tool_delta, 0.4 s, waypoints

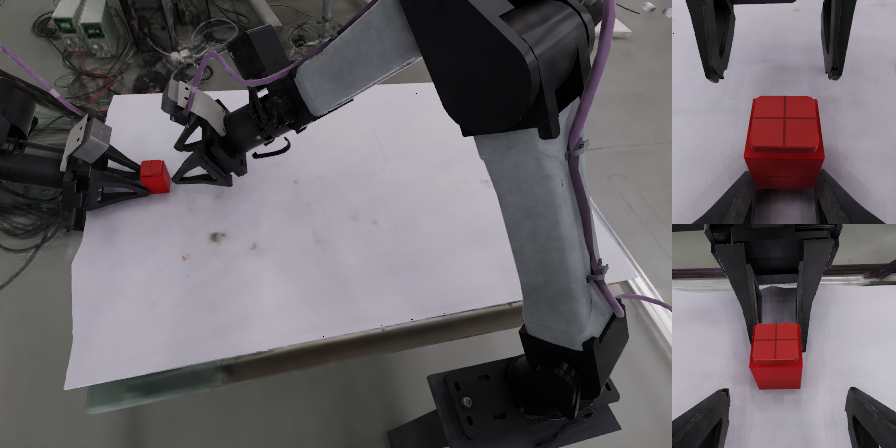R -183 416 384, -86 49 -18, -19 2 98, 60. L -247 448 364, 89 42 19, 21 0 -98, 30. Camera 460, 9 82 57, 99 -11 0

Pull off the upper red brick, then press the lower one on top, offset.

R502497507501501500499 L471509500498490493488
